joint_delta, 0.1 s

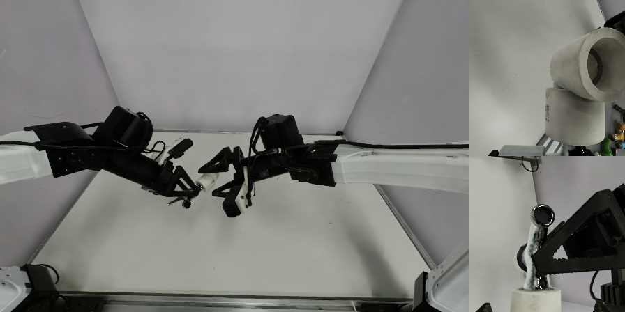R joints 53 100 73 0 -37 -99, 214 58 241, -6 93 -37, 13 38 92, 69. L joints -40 76 61 -36 32 -23, 203 109 218, 7 -75 -66, -52 -59 62, 55. Camera -91 4 590, 75 0 -66, 2 -100 2

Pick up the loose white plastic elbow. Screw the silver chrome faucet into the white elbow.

R462440470468475478501 L493502484517512511458
